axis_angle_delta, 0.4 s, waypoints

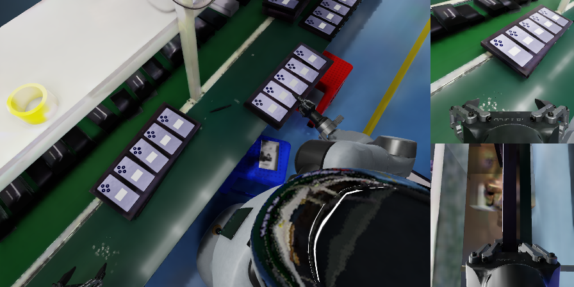R 196 -691 24, 97 -24 3, 3 -1 -100, 21. L 369 348 146, 39 -54 -74, -71 -69 14, 102. Camera 100 51 971, 24 -31 -92, -79 -61 0

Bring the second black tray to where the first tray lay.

right position: 0.0 16.6 -0.1; rotation: 0.36 -0.18 0.91 0.9; gripper: 0.8
left position: 0.0 0.0 0.0
